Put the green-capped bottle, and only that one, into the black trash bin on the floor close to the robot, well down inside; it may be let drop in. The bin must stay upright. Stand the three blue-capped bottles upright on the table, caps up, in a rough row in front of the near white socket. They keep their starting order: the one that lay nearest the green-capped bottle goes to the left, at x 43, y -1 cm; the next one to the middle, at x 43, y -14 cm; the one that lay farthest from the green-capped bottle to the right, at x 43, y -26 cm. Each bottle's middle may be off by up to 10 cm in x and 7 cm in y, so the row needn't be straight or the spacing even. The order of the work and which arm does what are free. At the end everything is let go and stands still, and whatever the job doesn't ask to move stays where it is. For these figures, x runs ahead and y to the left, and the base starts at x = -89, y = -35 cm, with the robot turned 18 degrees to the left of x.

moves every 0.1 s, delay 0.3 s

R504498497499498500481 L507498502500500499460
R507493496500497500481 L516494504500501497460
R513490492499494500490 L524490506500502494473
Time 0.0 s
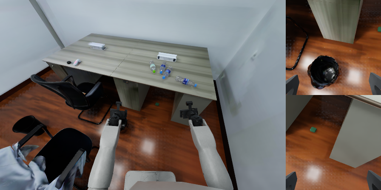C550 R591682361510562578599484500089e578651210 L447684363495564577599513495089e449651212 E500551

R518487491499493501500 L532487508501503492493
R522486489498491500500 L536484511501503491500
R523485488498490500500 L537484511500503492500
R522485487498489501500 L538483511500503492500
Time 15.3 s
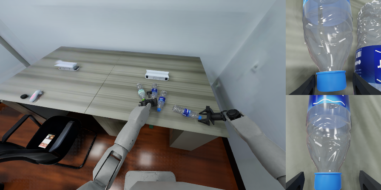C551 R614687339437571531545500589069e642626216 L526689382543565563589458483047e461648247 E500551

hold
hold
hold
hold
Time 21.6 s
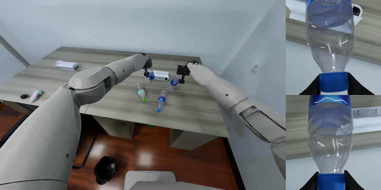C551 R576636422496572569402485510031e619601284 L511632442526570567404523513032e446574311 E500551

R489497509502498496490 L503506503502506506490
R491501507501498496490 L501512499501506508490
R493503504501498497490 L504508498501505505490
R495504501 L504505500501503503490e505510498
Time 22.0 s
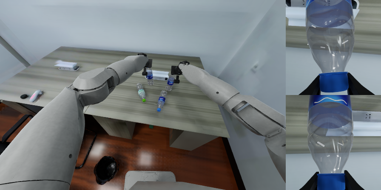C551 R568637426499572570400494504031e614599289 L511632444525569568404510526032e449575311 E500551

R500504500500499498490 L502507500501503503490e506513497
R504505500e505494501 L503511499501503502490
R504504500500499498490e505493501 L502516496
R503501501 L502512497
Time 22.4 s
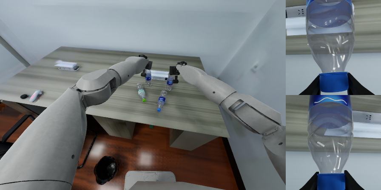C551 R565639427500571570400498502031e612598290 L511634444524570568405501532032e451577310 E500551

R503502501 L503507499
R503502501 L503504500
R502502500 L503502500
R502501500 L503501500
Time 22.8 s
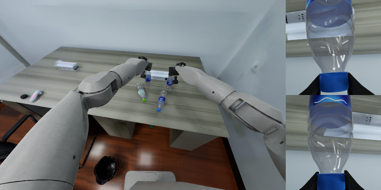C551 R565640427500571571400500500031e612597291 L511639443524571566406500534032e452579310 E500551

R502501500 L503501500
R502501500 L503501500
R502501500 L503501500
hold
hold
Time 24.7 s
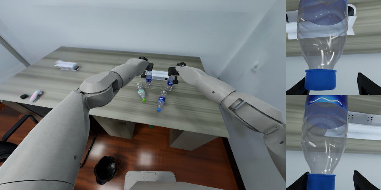C551 R565640427501571571400500501055e613597291 L512639443525570567406501534059e453580310 E500551

R500491491 L497491492
R501484485501499505500 L492485486
R502481481502499510500 L487479483
R506484479502499515500 L485480482500498496500
R506488479501499519500 L486480483500496491500
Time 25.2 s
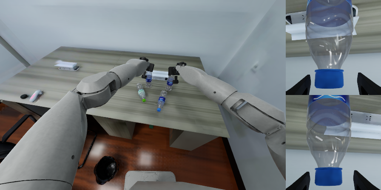C551 R564638425499570571400499500055e615597290 L513638440525570567406500535059e448579309 E500551

R504494478500498520500 L489485483500494485500e465515486
R503496479500499519500 L491493481499493483500e467521483
R500499479499499520500 L490506478497493482500
R499500480498499520500 L490509477496493482500
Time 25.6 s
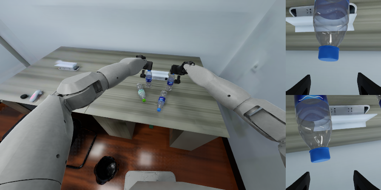C551 R564630418482566573403476497055e624599282 L510628434529567568405508531059e434579307 E500551

R499503481497499519500 L491505480497493482500
R500504481496500519500 L492501482497493482500
R498505481495500520500 L492504482496493482500
R497506481494500520500 L493505482495493481500
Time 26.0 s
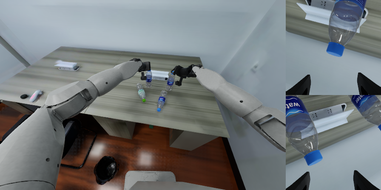C551 R563628411464560572412452496055e631602275 L508627427537561570408531523059e424586301 E500551

R498509482493501519500 L493509481494493482500
R497509483493501518500 L493511481494494482500
R496510483492501518500 L494510482493494482500
R496510483491502518500 L493511482493493482500
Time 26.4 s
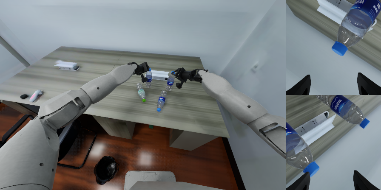C551 R561628403446550568432426500055e634607267 L506626420547552571420559510059e416594294 E500551

R496511483490502518500 L494511482493493483500
R496512483489502517500 L495512482492494483500
R496513483488502516500 L496513482491494483500
R495512483488502516500 L495511483491494483500
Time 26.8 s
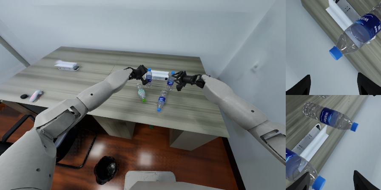C551 R559631397435542564454412511055e635612261 L504628414553546572437578496059e411601286 E500551

R494513484487503516500 L496512482491494483500
R494514483486503515500 L495513483491494483500
R494514483486504514500 L495514483490494484500
R493513484486504514500 L496515482490494484500
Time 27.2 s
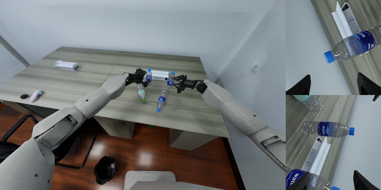C551 R558634391428534560478406527055e635616256 L502631407557541571459589481059e408608280 E500551

R493514484485504514500 L496513483490493484500e500521478
R493515484485505513500 L496514483489493484500e501521478
R492515484485506512500 L498517482488494484500
R492514483484506512500 L500516482488494484500
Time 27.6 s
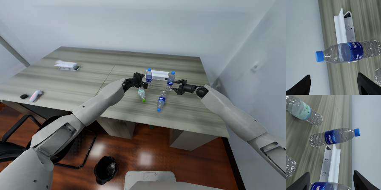C551 R556638386425531559497410543055e635619252 L501634402560537571481593468059e406614273 E500551

R492514483484506512500 L501515482489494485500
R493514484484506511500 L501516482488493485500
R493515484484507511500 L499513484488493485500
R492514484484507511500 L499512484488493485500
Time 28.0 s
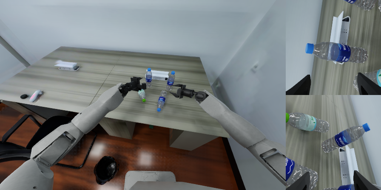C551 R554644379425529559520425563055e634623246 L498639395560534572508587452059e406621264 E500551

R492514484484508510500 L500513484488492485500
R492515484484508510500 L500514483488492485500
R492513484485509510500 L502515483488492486500
R493514484485510510500 L501515483488492486500
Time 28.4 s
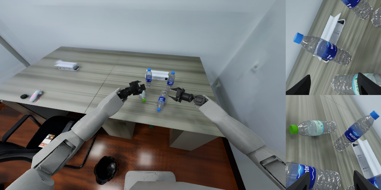C551 R552649374426531560538445575055e633627240 L497644390559534573532573440059e407627257 E500551

R492514483485511509500 L501514485488491486500
R492514483485511509500 L501514485488491486500
R492513483485511510500 L501514485488491486500
R492512484486511510500 L501514485488491486500
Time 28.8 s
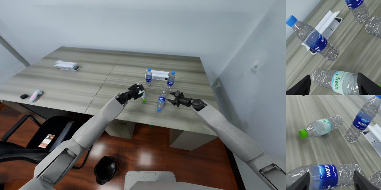C551 R550654368430534563555468578055e630632234 L496648384557535575553554435059e410633249 E500551

R492512484486512509500 L501514485488490487500
R491512484486513509500 L502513486488489487500e524519477
R491511484487513509500 L504513486488489487500e528520477
R491511483488513509500 L505513487488489487500
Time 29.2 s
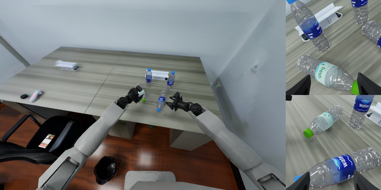C551 R548659363437539567570492571055e625637226 L494653379553537576570531436059e415639242 E500551

R491510483488514509500 L505512487489489487500
R491509484488515510500 L504512488489488487500
R490508484489515510500 L503511490489487487500
R490507484489515510500 L505511490489487487500
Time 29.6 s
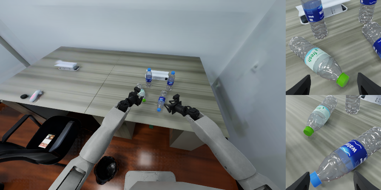C551 R546663358446544572583512555055e616643218 L493658375546542578584508446059e425646233 E500551

R491506483490516509500 L507510491490487488500
R491504484490516509500 L506510492491486488500
R490503485491516510500 L506509494491486488500
R491501488493515509500 L507508495492487489500
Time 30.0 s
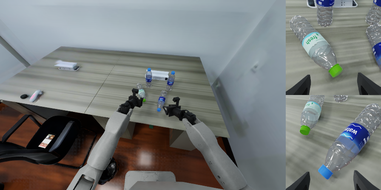C551 R545666352457550576590529532055e601650208 L493662372538547580592487464059e438651226 E500551

R493500491495510506500e477503488 L508505497495492492500
R494500492495511506500e479502490 L507504499495491492500e524501497
R501501494495514506500 L502506500493487492500e527500499
R502499497497512505500 L499504501495490494500
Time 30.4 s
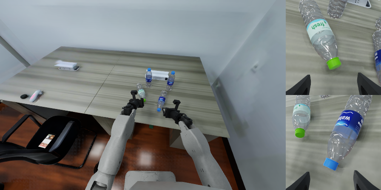C551 R543667348468554578591540511055e584654201 L493665370530551581595473483059e453655221 E500551

R490503497497508506500 L507502502497493495500
R493505501497508504500 L507505503497493495500
R499503503498507503500e491500502 L504505503498494496500e503499503
R499502502499503502500e501500502 L505500502500497497500e493500503
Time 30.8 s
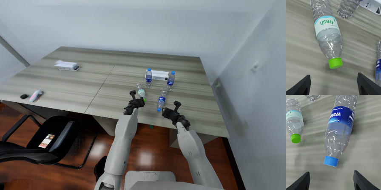C551 R543667346477556579588546493055e574655197 L492666370522555581593463500059e463655221 E500551

L496499502
R505500502 L493498503
R502499501 L497497503
R502499501 L499497503
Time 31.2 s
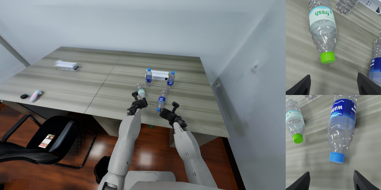C551 R539669345479558579585551485055e568655197 L497669369521557580590458506059e466655220 E500551

L499498502
hold
hold
hold
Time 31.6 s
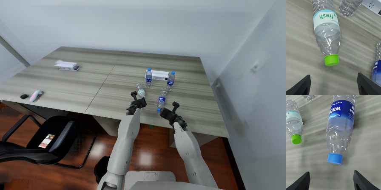C551 R540669346479558579585551485055e569655197 L495669370520556580590458507059e465655221 E500551

hold
R499507509499502499500 L501506510498499500500
R497513518498503499500 L502512519497497500500
R492520522496505498500 L505518525497495499500
R487521522496505498500 L510518525497495498500e506495526
R487513513497503500500e495500517 L509513514497497499500e497497518
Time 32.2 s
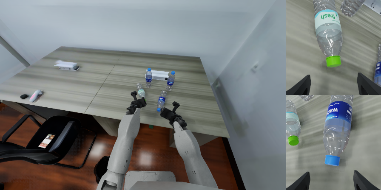C551 R541671348482559579586549483055e568655199 L495671372518558580591459509059e466654223 E500551

R489512509497503500500e500500513 L506512511498498499500
R494514509498503498500 L503514510498496500500
R496519509497503498500 L505520508496496499500
R494511505 L509511505498498499500e500498509
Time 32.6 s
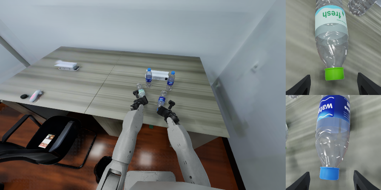C551 R537678354488564576585546475055e563656207 L498677380515561578590458516059e468653231 E500551

R491507503499501500500 L509506505e494498508
R492508503 L505506504500499500500
R492509503499501500500e502500506 L499509504
R493508502e504500506 L501509502
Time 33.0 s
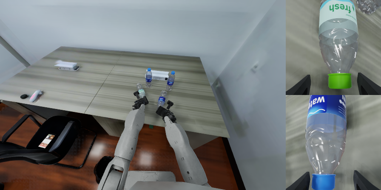C551 R537684357492566575586543471055e563655210 L499683382511563577588458521059e470652234 E500551

R494505502 L503507502499500499500e493499505
R499506502 L505505502e492499506
R498507502 L503505503
R496506501 L500505502
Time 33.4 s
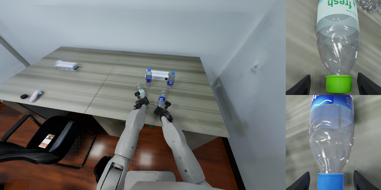C551 R534687358493567574585542470055e563655212 L499686384510563577588459523059e469652236 E500551

R497503501 L500504500
R497500500 L500501500
R497499500
R497499500
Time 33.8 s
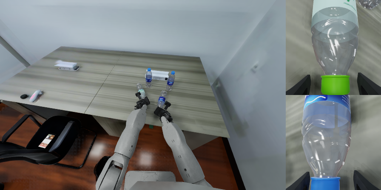C551 R534689358494567574585542469055e563655213 L501688384511564576588458522059e467651237 E500551

R497500500
R497500500
R497500500
hold
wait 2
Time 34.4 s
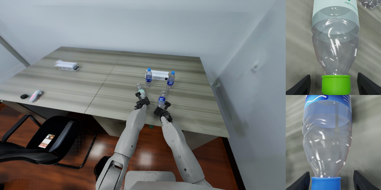C551 R534689358494567574585542469055e563655213 L501688384511564576588458522059e467651237 E500551

R500500500499500500460 L500500500500500500460
R500500500499500500460 L501500500500500500460
R501500500500501500460 L500500500500500500460
R501500500500500500468 L500500500500500500469
R500501499500500500468 L500500500500500500469
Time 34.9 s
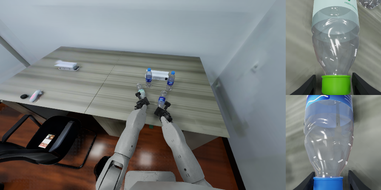C551 R534689359494567574585542469042e563655213 L501688384511564576588458522045e467651237 E500551

R500500499500500500468 L501500500500500500469
R500498499500498497490 L499492499
R500494500500496495490 L497485498
R500492501501492490490 L486484490500501501490
R504489503502489487490 L475487484500502502490
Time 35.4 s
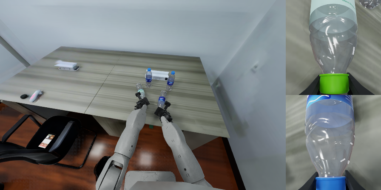C551 R534689359494567574585542469033e564655213 L501688384511564576588458522031e467651237 E500551

R507488505502489487490 L466495477499506505490
R508489505502490488490 L463502475499509507490
R505490505502491490490 L468502478499509507490
R503490505502491490490 L468500479500510508490
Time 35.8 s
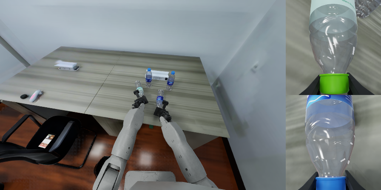C551 R533687358494568573593530480033e569655215 L496680382512563577589460519031e462652235 E500551

R503489505502490489490 L469498479500512509490e444494486
R504489505501491490490 L473498481501511508490e447492489
R506488506501492490490 L467500480500511509490e442488488
R505488506502491489490 L465501477500513510490
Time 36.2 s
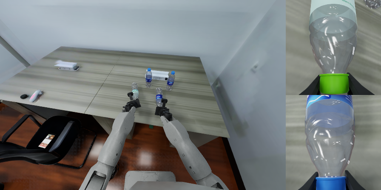C551 R534684359494568573599516493033e577655219 L483680374516564575595468507031e446652229 E500551

R503489506502491491490e532491519 L470501480501511509490
R506489506502492490490e535489521 L469501479501511509490e446480488
R510487509502491488490 L467502477501512510490
R510487509502492489490 L471500479501512509490e447474490
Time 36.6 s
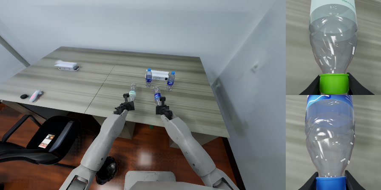C551 R534680361494568573600502506033e586653224 L472678368520565573597479492031e426648225 E500551

R507486509502492490490 L466499479502512510490e445470489
R504487507502490489490e531483524 L463498478502512511490
R503489506501491491490e532482524 L468499480502511510490
R510485510502492490490 L468500479502511510490e456466489
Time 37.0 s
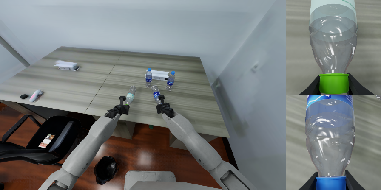C551 R537677363495568573598488518033e597649232 L463679360525566571596489476031e407640222 E500551

R513482513503492489490 L468500478502512510490
R506486509502492491490 L472500480502511509490
R505487508502491490490e527476527 L468500480502510510490
R505487509502490489490e530470531 L468499478503511510490
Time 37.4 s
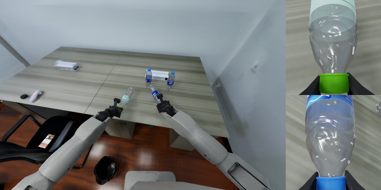C551 R537673364495568573592474530033e607643240 L451677354528567569592502461031e390628218 E500551

R508485510502491490490e528471529 L473499480502510508490
R513479516503493489490 L470501479502510510490
R510480515503492488490 L470499478503512510490
R504486510501492491490e519471525 L476500478502511508490
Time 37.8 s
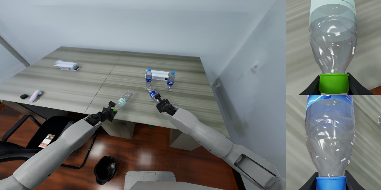C551 R536671365493569572583463543033e616635248 L440675347530567568584515448031e377615215 E500551

R505486510501491491490e520467527 L470501478501509510490
R508482513502490489490 L470498478502510511490
R511479516504493490490 L476499479502510509490
R509480516503493491490 L473499477502510509490
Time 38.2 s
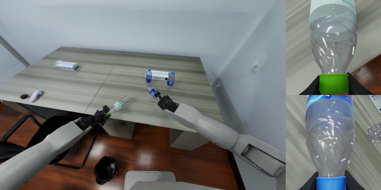C551 R538667368495569572571452552033e623625257 L429675340532568566573527437031e367600212 E500551

R505485512502491490490e513463526 L472497475503511510490
R504489509501491490490e512463525 L477499474502510509490
R507482515502491489490e511460526 L476498476502509510490
R507481516503494493490 L485499483501506507490
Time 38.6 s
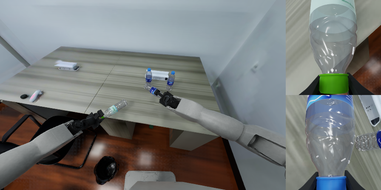C551 R540661372495568573557442558033e628614266 L420673332533569565559538429031e360585211 E500551

R506480517503494492490e506469519 L486500481500506507490
R503488510502496495490 L490500485501505505490
R503494505500495495490 L490501481500506505490
R504487511502492491490e504469517 L484500478502508507490
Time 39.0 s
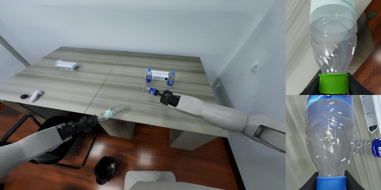C551 R542658375495568573543435563033e632603273 L411671326531570564546548425031e356568212 E500551

R505486514501489487490e503460522 L481500472503510510490
R504482516503492491490e501470517 L484502478500507508490
R502480516504495495490e500481510 L493500490499503503490
R502483515502493493490 L494505487502505504490
